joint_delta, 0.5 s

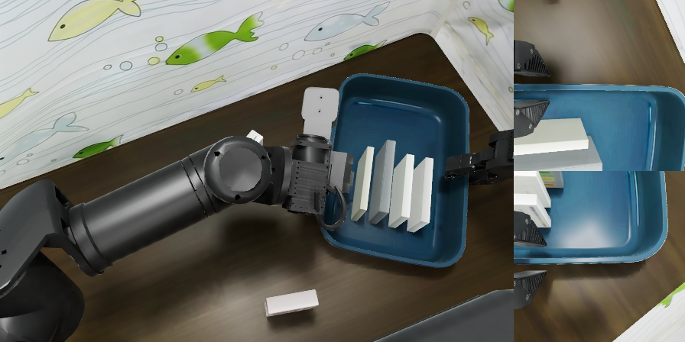R joints -62 -109 90 -137 -144 13 -47, 270 -382 55, 20 6 -98, -53 -83 -16, 31. L joints -70 15 -88 -99 133 33 67, 352 -156 56, 18 -29 -94, -54 -83 15, 30. Camera 159 55 766, 33 -13 -94, -36 -93 0

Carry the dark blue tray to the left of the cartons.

R505507506502505491502501 L506498496505492497495499
